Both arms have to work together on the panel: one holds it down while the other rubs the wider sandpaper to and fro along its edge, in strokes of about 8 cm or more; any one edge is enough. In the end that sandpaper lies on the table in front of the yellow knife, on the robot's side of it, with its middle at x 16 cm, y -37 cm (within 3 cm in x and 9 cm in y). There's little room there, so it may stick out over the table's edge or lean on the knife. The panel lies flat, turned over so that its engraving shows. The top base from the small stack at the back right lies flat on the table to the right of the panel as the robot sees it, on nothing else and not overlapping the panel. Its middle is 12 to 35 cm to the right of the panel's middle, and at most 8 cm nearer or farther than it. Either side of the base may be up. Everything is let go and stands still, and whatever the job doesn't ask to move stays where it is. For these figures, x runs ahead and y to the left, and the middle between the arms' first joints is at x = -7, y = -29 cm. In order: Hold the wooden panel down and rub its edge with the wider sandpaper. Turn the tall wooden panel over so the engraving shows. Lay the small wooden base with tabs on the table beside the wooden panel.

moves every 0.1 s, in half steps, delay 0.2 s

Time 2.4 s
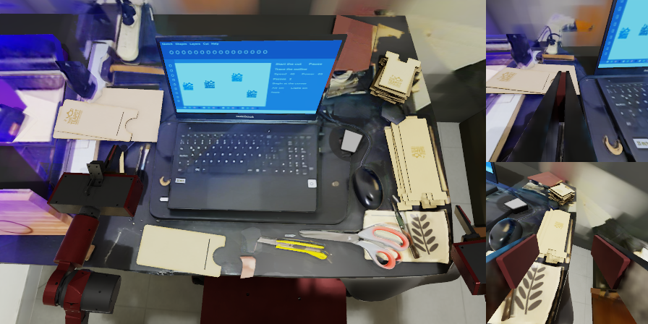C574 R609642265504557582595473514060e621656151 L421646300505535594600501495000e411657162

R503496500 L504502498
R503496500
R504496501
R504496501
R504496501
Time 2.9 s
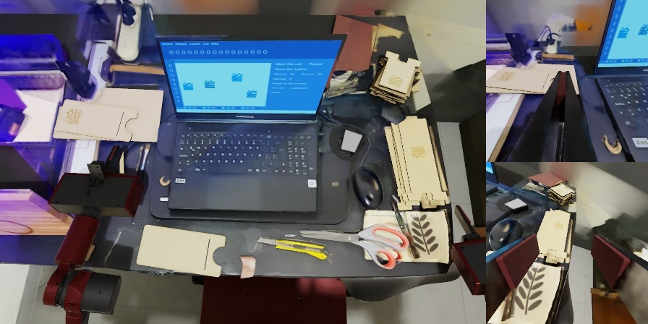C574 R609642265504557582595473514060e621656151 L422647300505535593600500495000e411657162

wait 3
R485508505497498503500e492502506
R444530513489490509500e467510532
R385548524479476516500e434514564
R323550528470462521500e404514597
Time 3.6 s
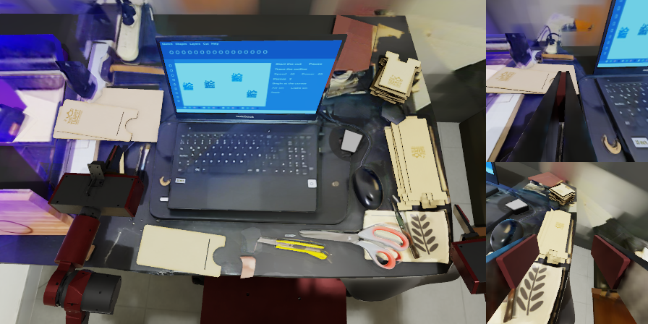C574 R607644266502558581596475516060e618656154 L422647300505535593600500495000e411657162

R267532520468448519500e381504621
R230502499471434517500e368484629
R215468468473420511500e363464632
R230440437480412501500e364444628
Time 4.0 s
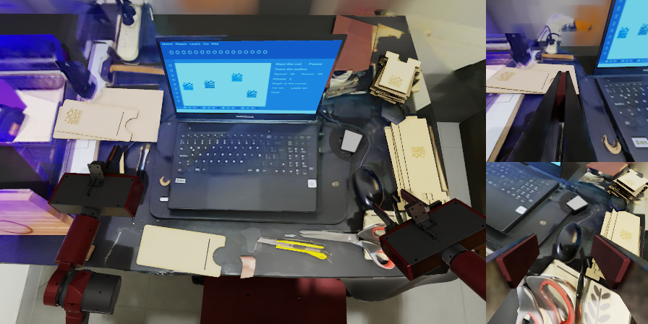C574 R565653270469573561586495550060e598657174 L422646300505535593600500495000e411657162

R266422410487412491500e372430610
R317424397494418483500e387424589
R369434400501430482500e407430561
R417452416504446481500e432444540
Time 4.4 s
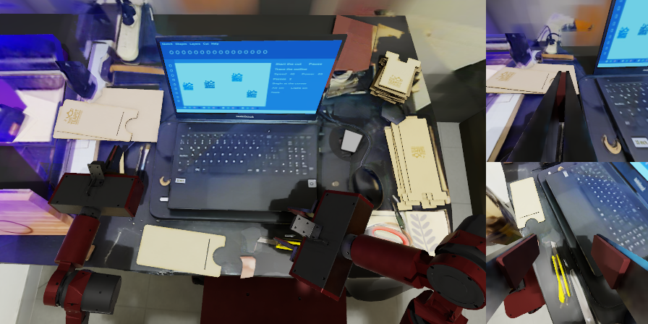C574 R511641254445581520538504592060e571646198 L422646300505535593600500495000e411657162

R459470450502468489500e460464523
R487488482501490496500e485486508
R497498497
hold
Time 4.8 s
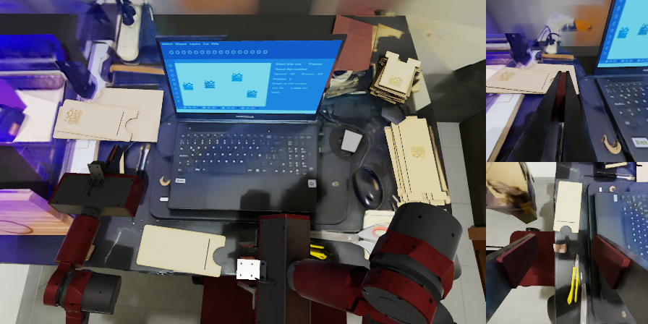C574 R496633239450587503506500600060e558636207 L422646300505535593600500495000e411657162

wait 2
Le490500499
L501502499502506504500e472498498
L506504497503512508500e449494493
L508506494505516510500e425488490
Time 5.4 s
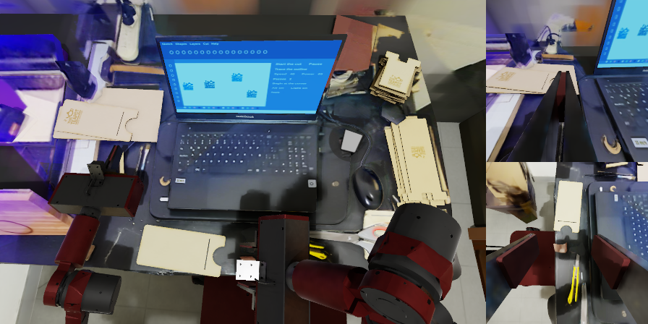C574 R496633239451587503506500600060e557636207 L422646300506535594600501494000e408657161

L511508488506522511500e403480489
L518514484505528513500e386470490
L523518478503532514500e373460499
L524524468503536514500e364446502
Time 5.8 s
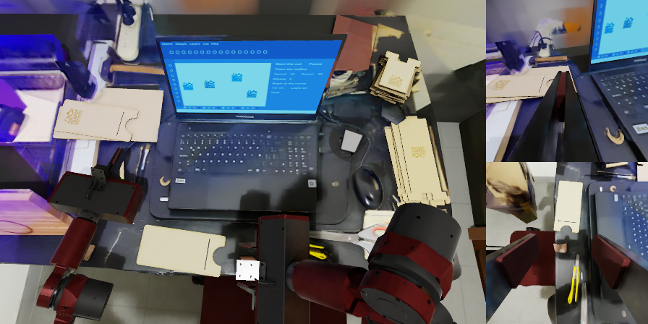C574 R496633239451587503506500600060e557636207 L424648298516532593598509480000e391653160

L528530458499540513500e360432509
L529536448496542513500e361420520
L526538440493544513500e364408531
L523540428490544510500e374398541
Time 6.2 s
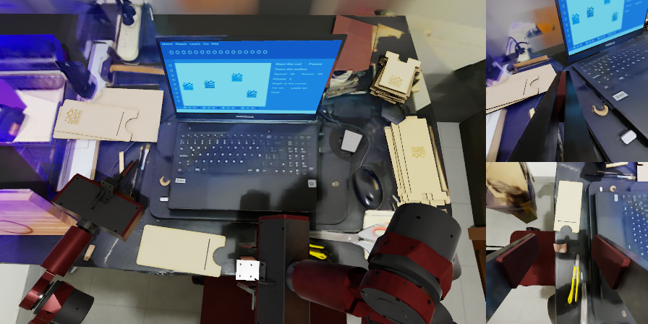C574 R496633239451587503506500600060e557636207 L430653291538534586587518454000e363641161

L517540423488542507500e387392550
L513542419485542508500e402390561
L506538418482540508500e417392568
L499532419480536506500e434396570
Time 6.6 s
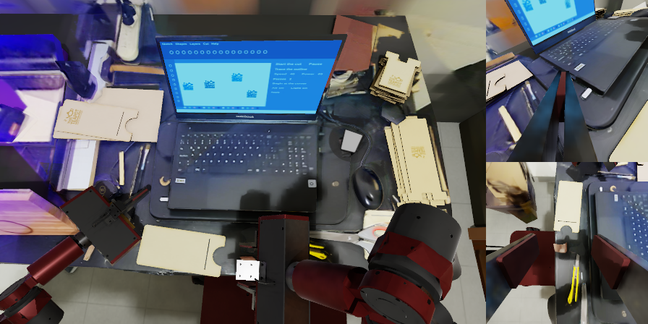C574 R496633239451587503506500600060e557636207 L435661276561543566566519427000e337620170

L496528425482532505500e450404571
L493524431482528505500e463414569
L491516439485524505500e474426563
L490512452487518505500e485442549
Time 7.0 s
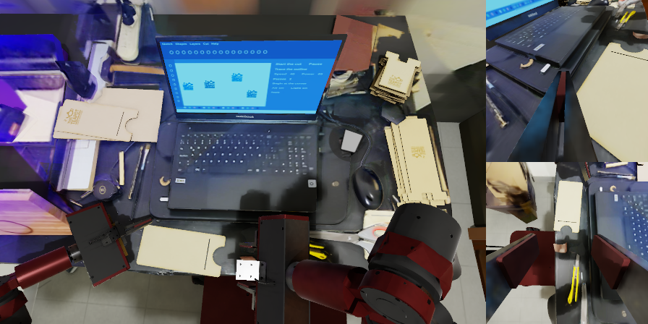C574 R496633239451587503506500600060e557636207 L436668259574553542544509411000e323598184

L493510463492514503500e491458538
L495504479494508500500e497476524
L498500493e499488513
hold
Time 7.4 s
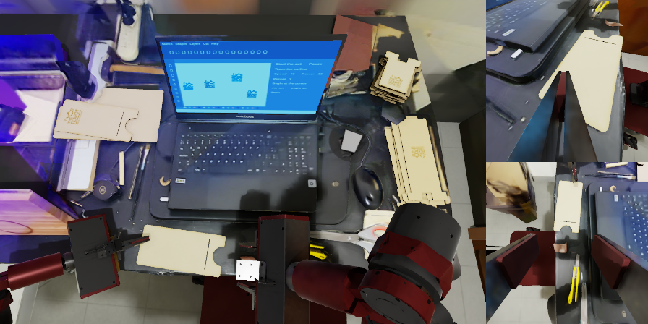C574 R496633239451587503506500600060e557636207 L434671250577558528532502405000e320587194

hold
hold
hold
L500504500
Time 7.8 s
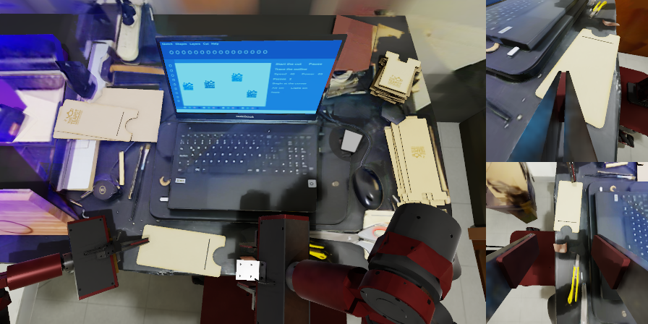C574 R496633239451587503506500600060e557636207 L434671249577558527532501405000e320586195

L500506500
L500506500
L500506500
L500506500
L501506501
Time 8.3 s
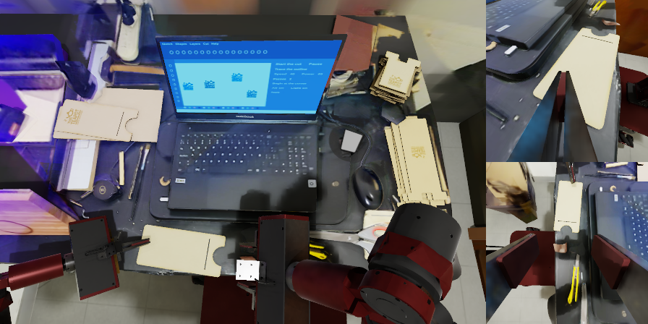C574 R496633239451587503506500600060e557636207 L434672249577558526532501405000e320587195

L501506501
L500504500
L500504500
L500504500
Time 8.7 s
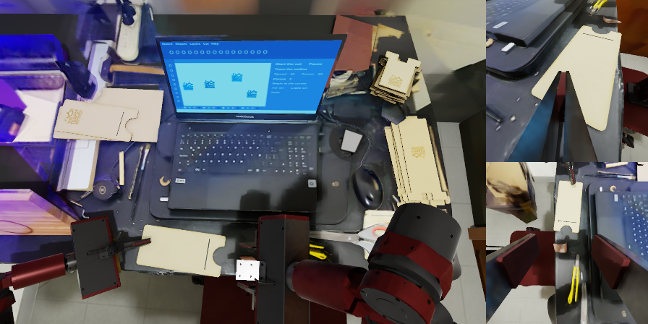C574 R496633239451587503506500600060e557636207 L434673249577558526532500405000e320588195

L499504501
L500504500
L500504500
L500504500
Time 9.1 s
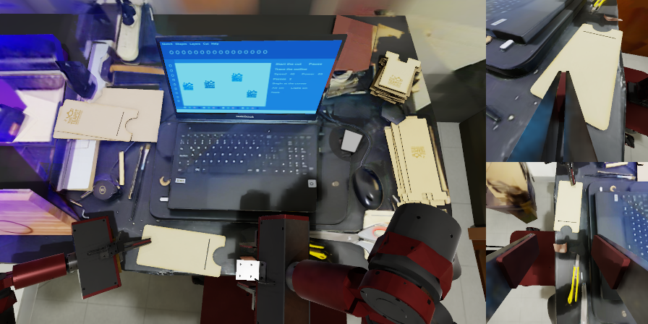C574 R496633239451587503506500600060e557636207 L434674249577558526532500405000e320588195

L500504500
L501504501
L500500500
L500500500
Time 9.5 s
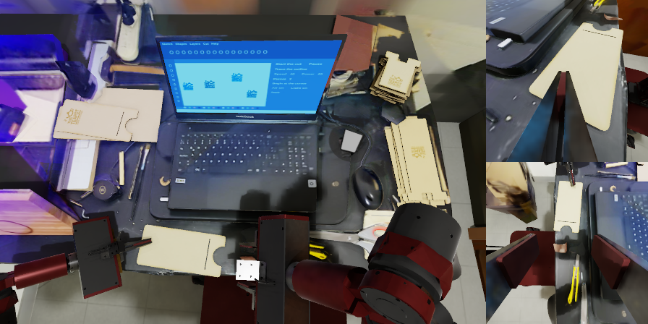C574 R496633239451587503506500600060e557636207 L434675249577558526532500405000e320589195

hold
hold
L500504500
L500506500
L500504500
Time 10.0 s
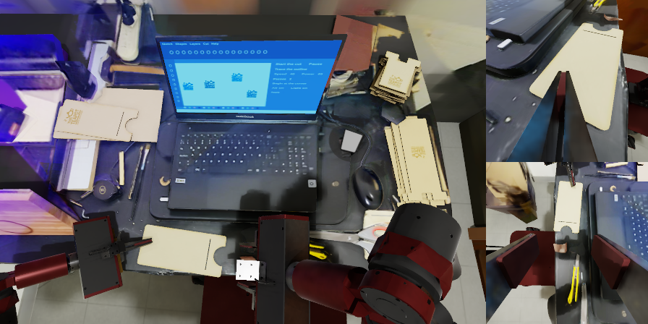C574 R496633239451587503506500600060e557636207 L435675249577558526532501405000e320589195

hold
hold
hold
hold
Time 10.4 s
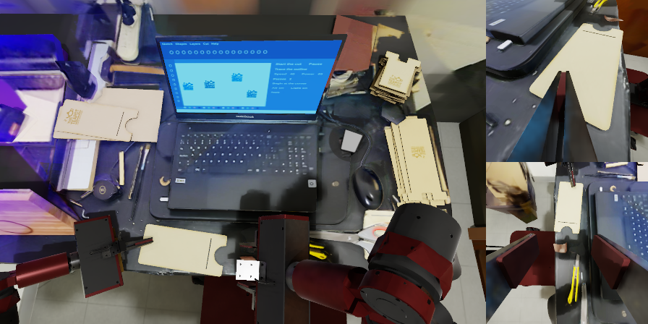C574 R496633239451587503506500600060e557636207 L435675249578557526532501405000e321590195

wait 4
R496508499500498497500e497498500
R484532493495496487500e493496499
R474560487494492475500e487492499
R472584480496488463500e483490498
R479602478499488455500e480488498
R491608480500488450500e479488496
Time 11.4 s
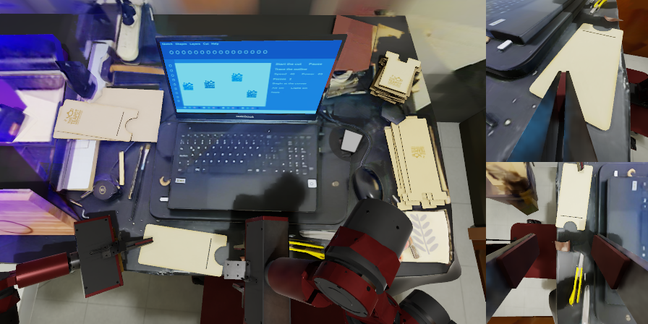C574 R492643237464593498501503600060e556635207 L435675249578557526532501405000e321590195

R505602486504488452500e479486496
R517588491506490456500e483490498
R520566497506494464500e487490499
R513538501505496480500e493494499
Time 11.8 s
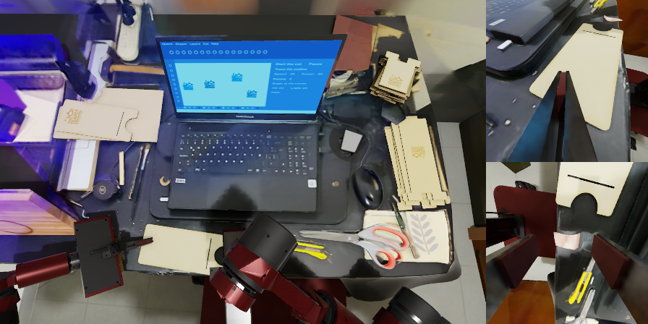C574 R492665234499600498494502600060e552632206 L435675249578557526532501405000e321590195

R504514501501498493500e496498499
hold
hold
hold
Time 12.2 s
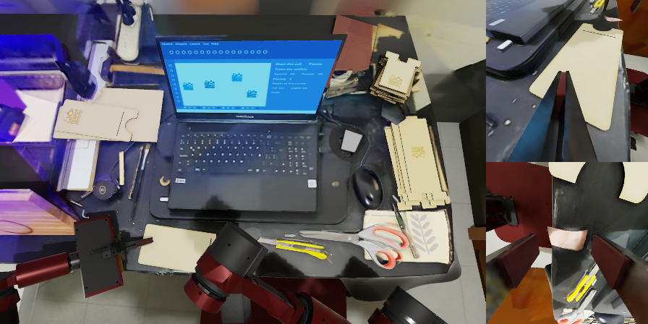C574 R494672233513599500491501600060e550631206 L435675249578557526532501405000e321590195

hold
R500502500
R500504500
R499506501500498500500
R499506501
R499506501
R499506501
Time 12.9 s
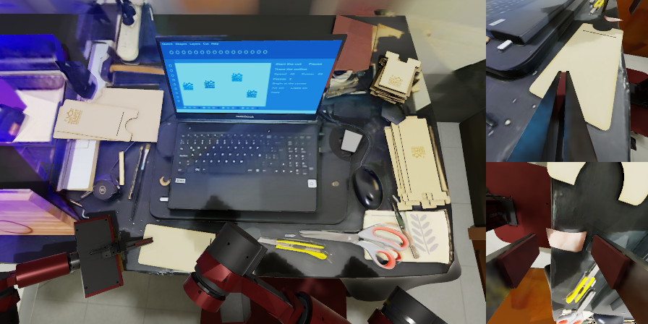C574 R494673234513599501491501600060e550631206 L435675249578557526532501405000e321590195

R499506501500498500500
R500506500
R500506500
R499506501
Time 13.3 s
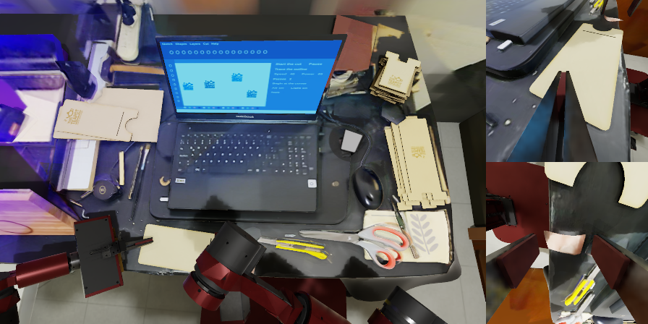C574 R493674234513599501490500599060e550631206 L435675249578557526532501405000e321590195

R499506501500498500500
R500506500
R500506500
R500506500
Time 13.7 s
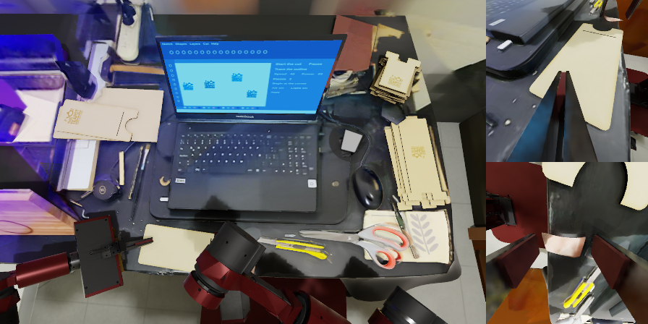C574 R493675234513599501489500599060e550631206 L435675249578557526532501405000e321590195

R500506500
R500506500
R500504497
R501504499
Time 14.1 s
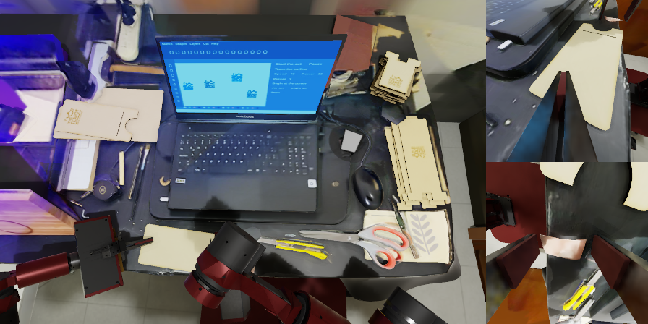C574 R493677234513599501489500599060e551632205 L435675249578557526532501405000e321590195

R500504500
R500504500
R500506500
R500506500
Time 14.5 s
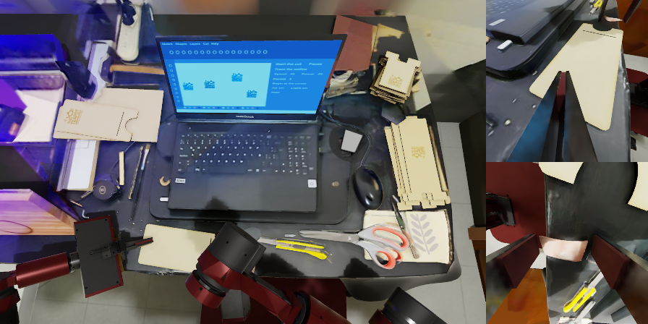C574 R493677234513599501489500599060e551632205 L435675249578557526532501405000e321590195

R500504500
R500500500
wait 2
R501498499
R501496499
hold
R500500500500500500495
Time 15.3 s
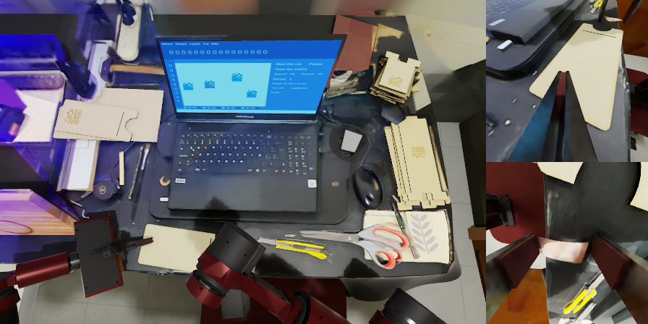C574 R493678234513599501489500599060e551632205 L435675249578557526532501405000e321590195

R500500500500500500495
R500500500500500500491
R500500500500500500491
R500500500500500500491
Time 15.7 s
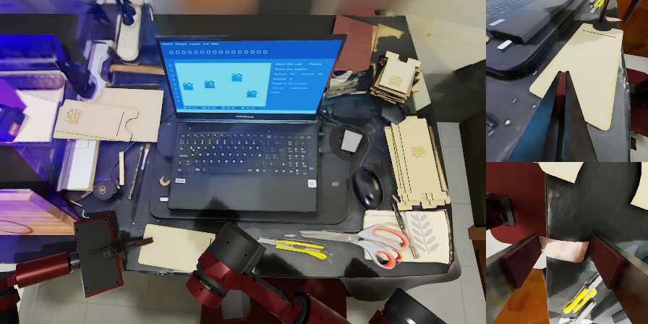C574 R493678234513599501489500599052e551632205 L435675249578557526532501405000e321590195

R500500500500500500495
R500500500500500500491
R500500500500500500495
R500500500500500500491
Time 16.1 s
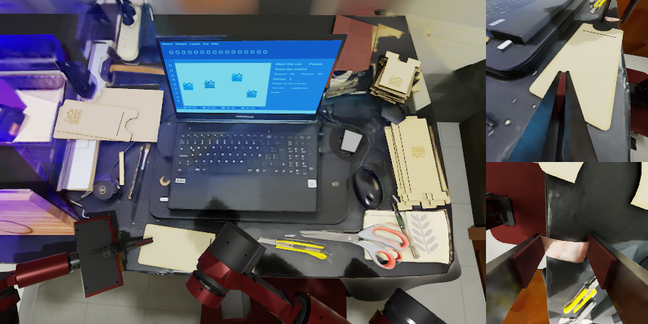C574 R493678234513599501489500599047e551632205 L435675249578557526532501405000e321590195

R500500500500500500495
R500500500500500500495
R500468500500500500495
R500436500500500500505
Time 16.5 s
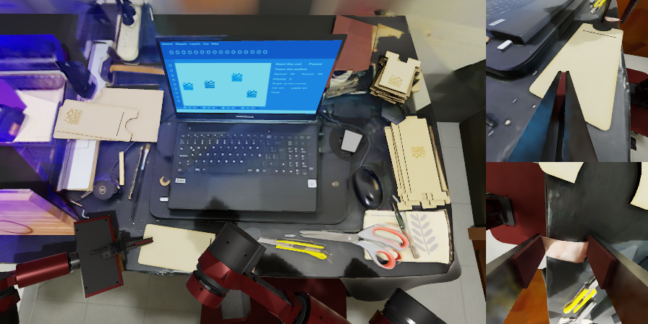C574 R493678234513599501489500599046e551632205 L435675249578557526532501405000e321590195

R499458501
R499490501
hold
hold
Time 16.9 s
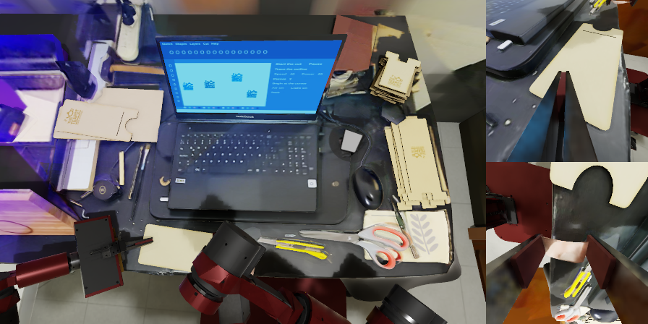C574 R493670234513599501489500599046e549630207 L435675249578557526532501405000e321590195

R489502503500500503500e497496500
R459504508503504508500e490488507
R421508514505508515500e482476513
R392508516505512524500e474468514
R377506514502516530500e472464512
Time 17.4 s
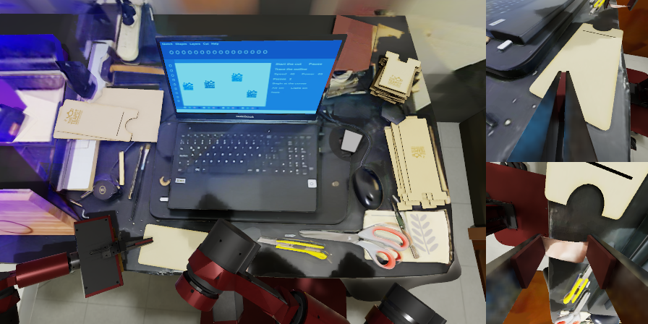C574 R487671236508600502491499600046e548628208 L435675249578557526532501405000e321590195

R374506508500518530500e469460512
R381502504498520528500e471460511
R395500501498520526500e473464508
R421500500498516520500e480472503
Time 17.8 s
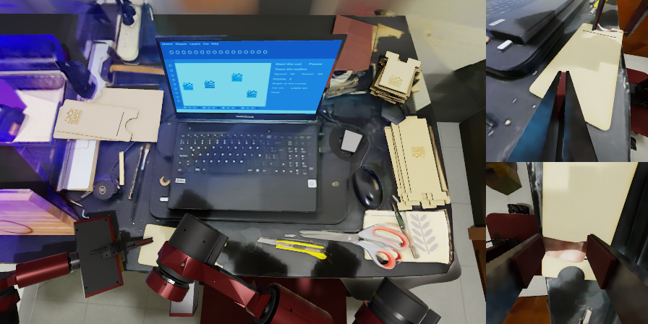C574 R461673238487599504506497600046e542620210 L435675249578557526532501405000e321590195

R453498500498510511500e487482502
R483498501e496492502
hold
hold
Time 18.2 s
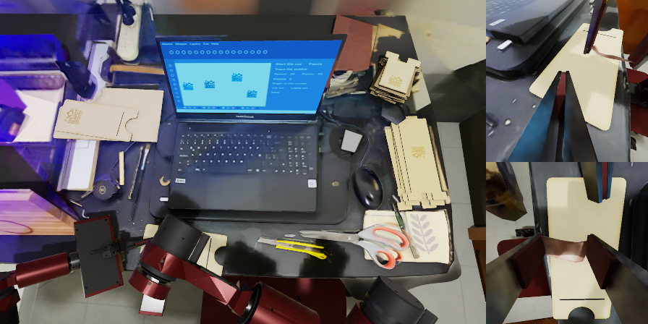C574 R447673239476597504516500599046e538615211 L435675249578557526532501405000e321590195

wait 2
R500502497500498500490
R500504494
R500504494500496500490
R500504494
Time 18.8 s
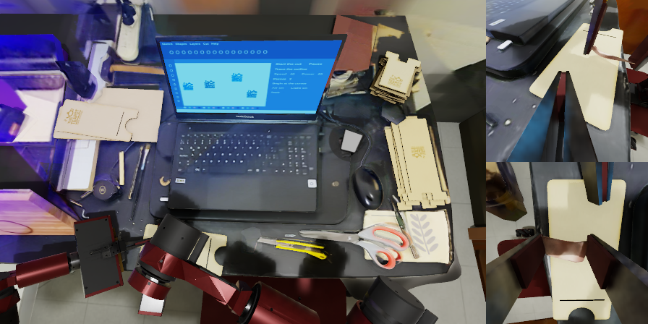C574 R446673238475597504516500599046e538615212 L435675249578557526532501405000e321590195

Re503500506 Le500500500
R499504499
R499504499500498500490
R500504497
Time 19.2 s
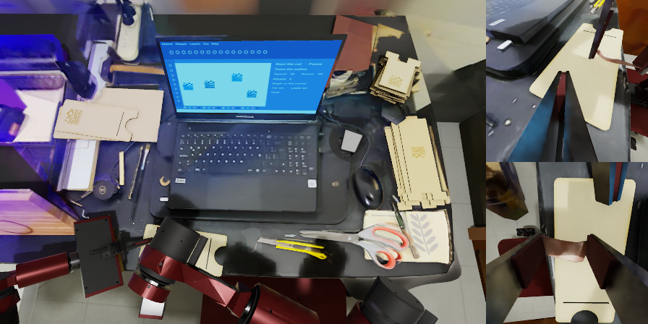C574 R446673237475597503514500599046e538615211 L435675249578557526532501405000e321590195

R500504500
R500506500
R500506500
R500504500
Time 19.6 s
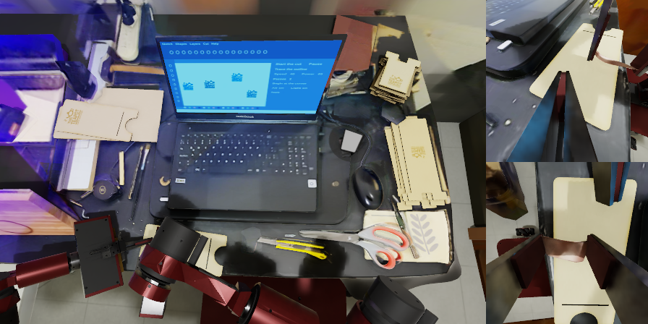C574 R446674237475597503513500599046e538615212 L435675249578557526532501405000e321590195

R500504500
R500500500
R500500500
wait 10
R507500498
R513498498
R521498498
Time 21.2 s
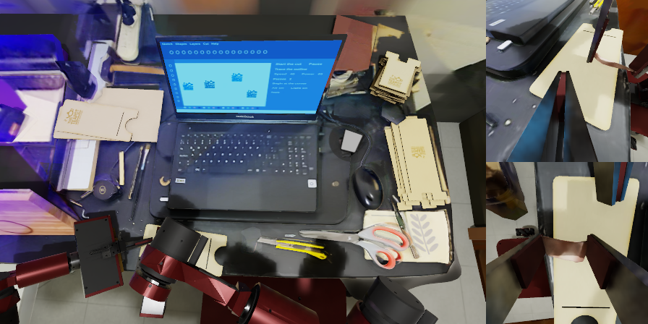C574 R446675237475597503513500599046e539616212 L435675249578557526532501405000e321590195

R527500498
R527500498
R528502496
R528502496
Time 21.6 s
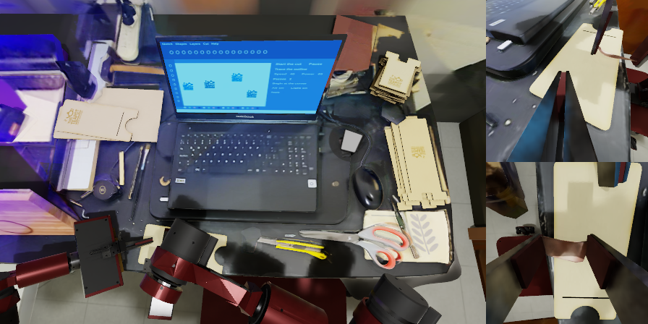C574 R450674236475597503513500599046e542620212 L435675249578557526532501405000e321590195

R530502498
R527502498
R527502498
R527502498
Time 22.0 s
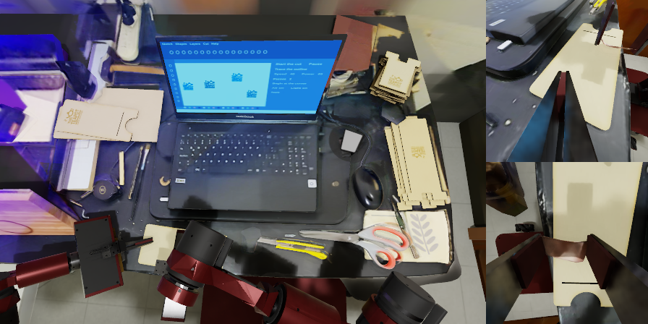C574 R456674235475597503513500599046e547625212 L435675249578557526532501405000e321590195

R527500498
R528502496
R528502496
R528500496
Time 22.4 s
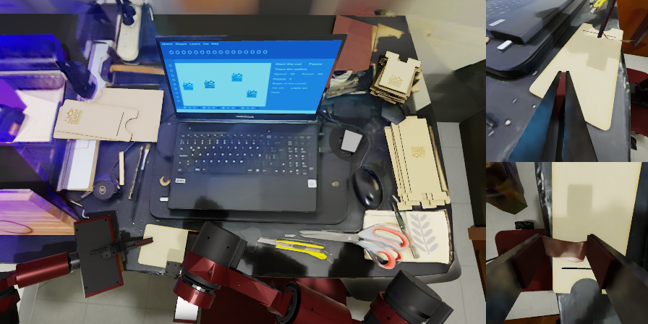C574 R462675235475597503513500599046e552629213 L435675249578557526532501405000e321590195

R528502496
R518502498
R510500498
R510498498
